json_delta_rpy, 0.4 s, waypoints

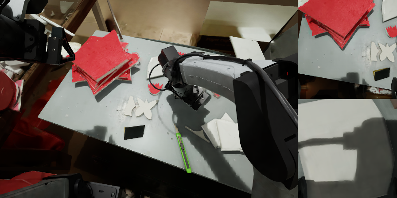R 381 -60 18, 29 -23 -93, -58 -81 2, 97. L 273 274 317, 46 0 -89, 1 -100 0, 98. Camera 54 0 566, 47 13 -87, 15 -99 -7

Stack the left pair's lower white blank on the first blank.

{"right": {"position": {"x": -0.2, "y": -0.1, "z": -0.1}, "grip": 0.87}, "left": {"position": {"x": 0.0, "y": -0.1, "z": 0.1}}}
